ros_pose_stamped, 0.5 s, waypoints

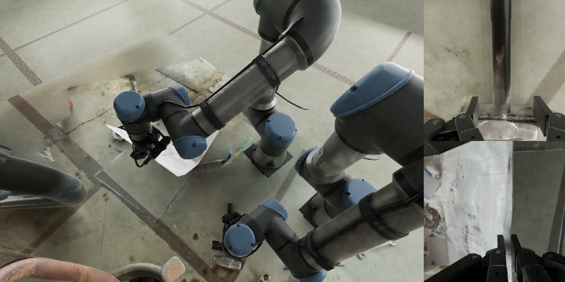R 436 -415 241, 3 -11 -99, 95 32 -1, 9. L 384 24 62, 0 0 -100, -73 68 0, 60. Camera 472 21 941, -32 -41 -86, -79 61 0
right_pose: {position: {x: 0.4359, y: -0.4154, z: 0.2414}, orientation: {x: 0.581, y: 0.812, z: -0.035, w: 0.045}}
right_gripper: {position: 0.0086}
left_pose: {position: {x: 0.3842, y: 0.0243, z: 0.0617}, orientation: {x: 0.399, y: -0.917, z: -0.002, w: 0.000}}
left_gripper: {position: 0.0601}

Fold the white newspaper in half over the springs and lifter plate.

right_pose: {position: {x: 0.3225, y: -0.4444, z: 0.2852}, orientation: {x: 0.607, y: 0.792, z: -0.045, w: 0.053}}
right_gripper: {position: 0.0000}
left_pose: {position: {x: 0.3842, y: 0.0242, z: 0.0616}, orientation: {x: 0.399, y: -0.917, z: -0.003, w: 0.001}}
left_gripper: {position: 0.0604}
